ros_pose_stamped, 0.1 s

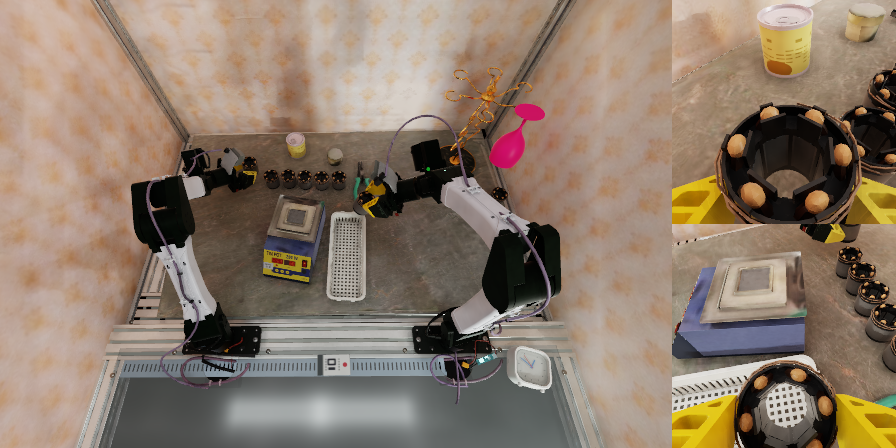R 329 -86 189, 12 84 -53, 98 -19 -9, 49. L 536 294 62, 62 -68 -39, -75 -66 -6, 50. Camera -115 3 852, 49 0 -87, 0 -100 0
right_pose: {position: {x: 0.3290, y: -0.0858, z: 0.1891}, orientation: {x: -0.689, y: -0.540, z: -0.348, w: 0.337}}
right_gripper: {position: 0.0490}
left_pose: {position: {x: 0.5357, y: 0.2941, z: 0.0622}, orientation: {x: 0.753, y: -0.358, z: 0.512, w: 0.206}}
left_gripper: {position: 0.0497}

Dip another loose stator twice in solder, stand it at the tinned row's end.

right_pose: {position: {x: 0.3309, y: -0.0651, z: 0.2065}, orientation: {x: -0.643, y: -0.573, z: -0.355, w: 0.363}}
right_gripper: {position: 0.0054}
left_pose: {position: {x: 0.5292, y: 0.2859, z: 0.0664}, orientation: {x: 0.720, y: -0.374, z: 0.534, w: 0.238}}
left_gripper: {position: 0.0085}
